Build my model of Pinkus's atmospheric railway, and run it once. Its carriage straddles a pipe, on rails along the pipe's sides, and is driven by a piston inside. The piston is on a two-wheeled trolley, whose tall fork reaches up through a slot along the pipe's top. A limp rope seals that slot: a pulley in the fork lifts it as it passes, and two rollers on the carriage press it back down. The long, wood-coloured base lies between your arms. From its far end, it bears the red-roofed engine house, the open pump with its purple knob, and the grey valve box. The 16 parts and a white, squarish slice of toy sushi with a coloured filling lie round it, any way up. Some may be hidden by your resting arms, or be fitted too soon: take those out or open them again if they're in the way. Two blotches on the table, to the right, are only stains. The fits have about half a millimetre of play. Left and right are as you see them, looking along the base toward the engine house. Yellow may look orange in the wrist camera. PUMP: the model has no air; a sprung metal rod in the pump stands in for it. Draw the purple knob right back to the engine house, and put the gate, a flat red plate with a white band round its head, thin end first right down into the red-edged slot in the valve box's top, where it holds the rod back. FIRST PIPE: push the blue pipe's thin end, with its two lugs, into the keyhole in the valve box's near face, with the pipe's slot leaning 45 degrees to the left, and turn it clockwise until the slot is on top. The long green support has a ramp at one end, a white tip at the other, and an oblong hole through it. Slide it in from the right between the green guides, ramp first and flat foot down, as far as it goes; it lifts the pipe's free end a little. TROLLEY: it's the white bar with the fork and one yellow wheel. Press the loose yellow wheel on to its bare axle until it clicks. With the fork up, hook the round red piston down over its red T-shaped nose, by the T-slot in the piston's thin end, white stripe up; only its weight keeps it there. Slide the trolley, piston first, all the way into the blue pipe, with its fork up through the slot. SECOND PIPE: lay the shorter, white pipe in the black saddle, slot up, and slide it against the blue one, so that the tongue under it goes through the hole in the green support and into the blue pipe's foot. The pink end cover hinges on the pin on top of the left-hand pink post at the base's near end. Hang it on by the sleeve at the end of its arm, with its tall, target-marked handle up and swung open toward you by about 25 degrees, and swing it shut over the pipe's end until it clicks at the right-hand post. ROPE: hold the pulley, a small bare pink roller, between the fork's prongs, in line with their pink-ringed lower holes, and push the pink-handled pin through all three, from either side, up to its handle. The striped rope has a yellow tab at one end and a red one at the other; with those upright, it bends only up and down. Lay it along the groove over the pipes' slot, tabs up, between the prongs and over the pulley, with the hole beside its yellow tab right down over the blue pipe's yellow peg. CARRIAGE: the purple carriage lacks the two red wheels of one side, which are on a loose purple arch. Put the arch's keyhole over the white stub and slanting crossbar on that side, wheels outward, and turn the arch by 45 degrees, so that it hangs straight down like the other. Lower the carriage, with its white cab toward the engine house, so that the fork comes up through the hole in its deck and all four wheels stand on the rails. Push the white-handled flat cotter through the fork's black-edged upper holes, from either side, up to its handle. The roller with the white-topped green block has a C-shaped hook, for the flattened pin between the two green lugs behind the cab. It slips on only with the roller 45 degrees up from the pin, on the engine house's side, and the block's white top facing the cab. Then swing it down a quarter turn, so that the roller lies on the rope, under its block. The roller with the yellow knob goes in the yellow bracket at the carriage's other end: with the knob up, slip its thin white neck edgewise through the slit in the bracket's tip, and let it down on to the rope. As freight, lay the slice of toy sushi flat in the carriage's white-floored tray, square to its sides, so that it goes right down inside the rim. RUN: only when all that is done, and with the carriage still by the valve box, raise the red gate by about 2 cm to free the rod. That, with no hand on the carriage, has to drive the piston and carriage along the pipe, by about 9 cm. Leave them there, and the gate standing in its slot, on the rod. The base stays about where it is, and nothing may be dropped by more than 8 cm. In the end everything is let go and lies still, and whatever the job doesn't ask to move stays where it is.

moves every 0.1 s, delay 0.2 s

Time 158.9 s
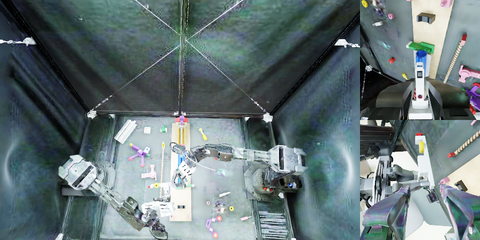C563 R498737293437566458545575550042 L490755277541580545589455499012

L506496499502500498490
L506495499502499498490
L506496498502499498490
L506496499502499497490
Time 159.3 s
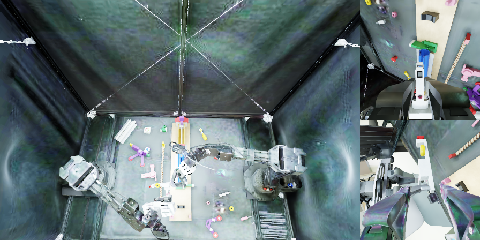C563 R498736293437565458544575550042 L492753277542578546588453499012

L506495499502499497490
L506495499502500497490
L506495499
L506495499502499498490
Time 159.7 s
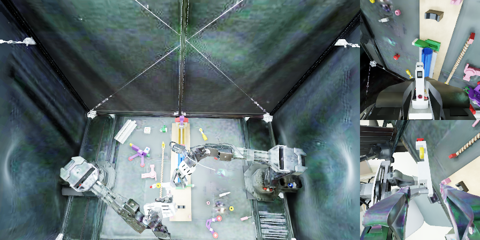C563 R497736293437565458544575549042 L493752277543577548587451499012

L506495499
L504497499
L503499499
L503499499
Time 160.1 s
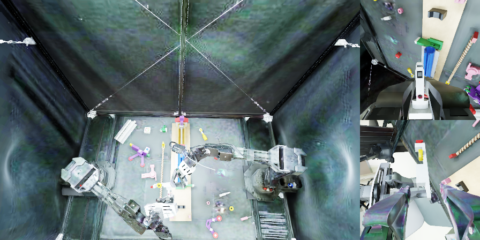C563 R497736293437565458544575549042 L494750277543575549587451499012

L503499499
L503499499
hold
hold
